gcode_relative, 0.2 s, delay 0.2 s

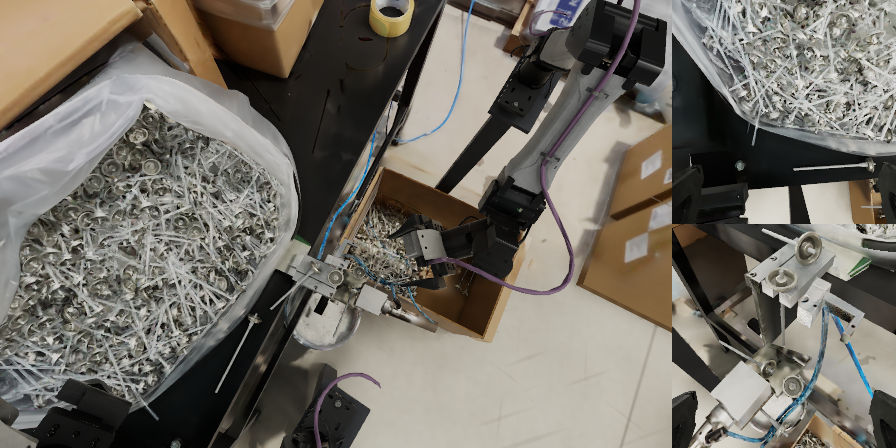R 38 77 63, 59 61 -52, 72 -70 -1, 90. L 277 499 313, 48 0 -88, 3 -100 1, 90. Camera 88 232 783, 13 -20 -97, -84 -54 0

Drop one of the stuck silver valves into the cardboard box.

T1 G91 G1 X-0.1 Y-0.3 Z-0.3
